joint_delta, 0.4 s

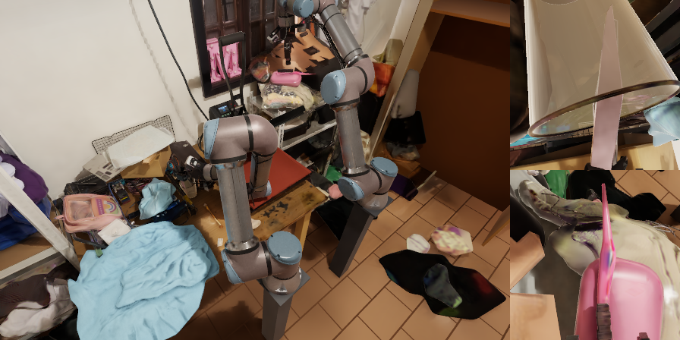R joints 78 -59 27 -56 -98 -52, 653 -338 471, -5 -12 -99, -66 75 -6, 42. L joints 64 -55 131 -226 -40 -10, 632 370 139, 84 44 -31, -39 90 21, 44. Camera -302 691 1018, 56 -47 -69, -64 -76 0

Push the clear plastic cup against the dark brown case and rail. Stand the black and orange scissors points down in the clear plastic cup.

L487496510542556327472
